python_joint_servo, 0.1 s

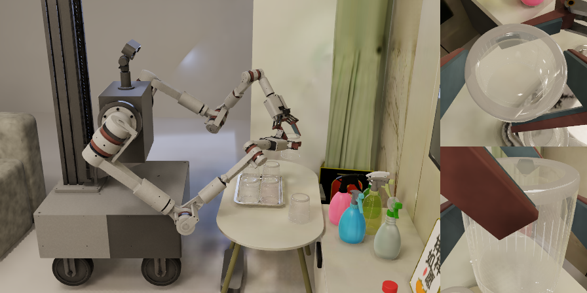R joints 140 -91 -100 -80 51 63 -32, 736 -1 199, 62 75 -21, 77 -64 0, 69. L joints -150 -97 131 -85 -38 89 -6, 735 -9 221, 41 -52 -75, -79 -62 0, 69. Torso joints 0. Base. Camera 436 -1885 867, 0 94 -34, 100 0 0
right.servo_j([2.439, -1.584, -1.740, -1.403, 0.897, 1.091, -0.562])
right.gripper.move(0.069)
left.servo_j([-2.625, -1.696, 2.280, -1.481, -0.659, 1.560, -0.104])
left.gripper.move(0.069)
torso.move(0.000)
base.move(0.000, 0.000, 0.000)

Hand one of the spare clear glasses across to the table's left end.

right.servo_j([2.440, -1.586, -1.741, -1.407, 0.891, 1.093, -0.555])
right.gripper.move(0.034)
left.gripper.move(0.028)
